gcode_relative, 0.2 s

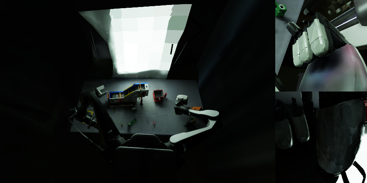R 431 -308 55, 12 15 -98, -86 51 -2, 28, tips 30 98 74, 32 44 78, 27 73 8, 43 70 -3, 56 69 -17. L 198 252 137, 52 -47 -71, -67 -75 1, 38, tips 26 -101 81, 27 -37 83, 22 -72 16, 38 -71 6, 54 -70 -5. Camera -198 31 1221, 54 4 -84, 9 -100 2

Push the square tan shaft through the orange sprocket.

T1 G91 G1 X-0.2 Y1.8 Z-15.5 A0.0 B0.0 C0.0 S31.7
T2 G91 G1 X-0.1 Y0.3 Z-0.4 A0.0 B0.0 C0.0 S43.7
